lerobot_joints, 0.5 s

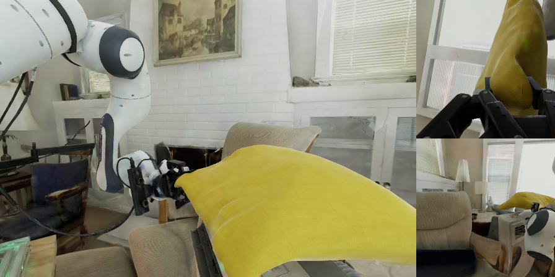R joints 22 56 18 -110 -77 51 77, 455 38 343, 18 -92 35, 5 -34 -94, 44. Camera 204 -437 532, 52 84 -14, 85 -53 -1
{"j1.pos": 22.1, "j2.pos": 56.0, "j3.pos": 18.3, "j4.pos": -109.8, "j5.pos": -77.3, "j6.pos": 51.2, "j7.pos": 77.4, "grip.pos": 51}

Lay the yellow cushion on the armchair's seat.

{"j1.pos": 23.3, "j2.pos": 56.2, "j3.pos": 17.4, "j4.pos": -109.2, "j5.pos": -76.7, "j6.pos": 50.6, "j7.pos": 78.1, "grip.pos": 7}
